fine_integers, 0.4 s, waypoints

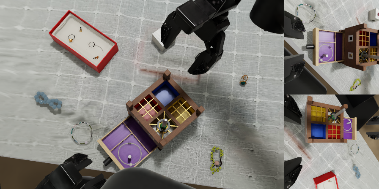R 441 -6 162, -38 33 -86, 66 75 0, 76. L 157 161 72, 46 -41 -79, -67 -75 0, 36. Camera 154 39 867, 26 4 -97, 14 -99 0
44054,-629,16214,-9316,-24687,-2508,7555,15681,16122,7246,25932,-9907,8823,3627

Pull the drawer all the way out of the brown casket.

43202,100,14489,-9335,-24668,-2555,7044,16478,15251,5521,25929,-9926,8803,3586
